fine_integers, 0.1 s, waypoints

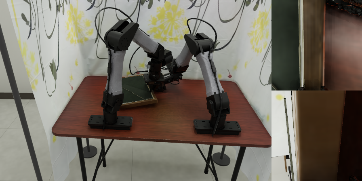R 338 73 38, -24 92 -30, 4 -29 -95, 61. L 258 53 55, 22 8 -97, 24 -97 -3, 14. Camera -881 63 679, 87 6 -48, 7 -100 0
33801,7326,3841,-18649,-2118,2000,6090,25783,5279,5538,-30427,-3707,-3617,1406

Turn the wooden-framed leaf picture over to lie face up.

33460,10092,3559,-18704,-1932,1798,6084,26479,4385,6495,-31033,-3648,-4029,0
